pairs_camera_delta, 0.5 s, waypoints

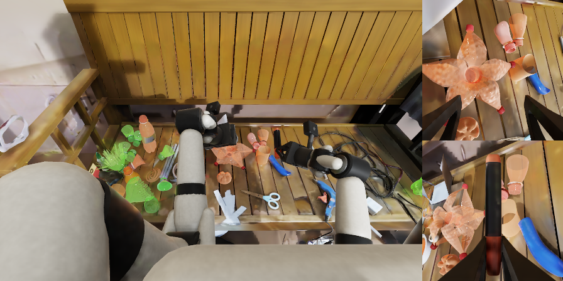R 237 35 715, -40 -14 91, 85 31 42, 14. L 56 -1 719, 50 16 85, 87 -16 -47, 64. Base. Camera 657, 0 -70 -72

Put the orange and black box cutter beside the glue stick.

R: position x=+131 y=+15 z=+43 rotation rx=-14.9 ry=+20.6 rz=-21.0 grip=-6 | L: position x=-131 y=+47 z=+9 rotation rx=-6.5 ry=-25.1 rz=+7.7 grip=+1 | base forward=+0 left=+0 turn_left=+0.0
